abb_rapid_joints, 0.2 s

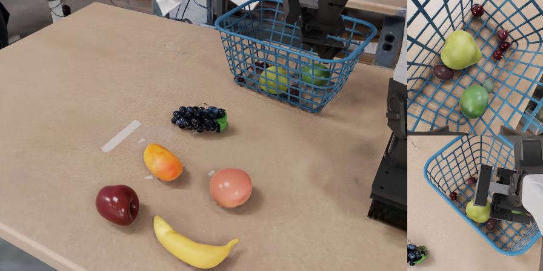R joints -50 107 67 -32 -9 -79, 241 -312 121, 32 -14 -94, 46 -84 28, 74. Camera 20 642 605, 40 -67 -63, -86 -50 -1
MoveAbsJ [-50.0,106.6,67.1,-32.0,-9.2,-78.9], vmax, fine, tool0;
g_MoveTo 73.6;

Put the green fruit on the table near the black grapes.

MoveAbsJ [-49.8,107.6,67.4,-31.6,-8.9,-79.8], vmax, fine, tool0;
g_MoveTo 73.2;
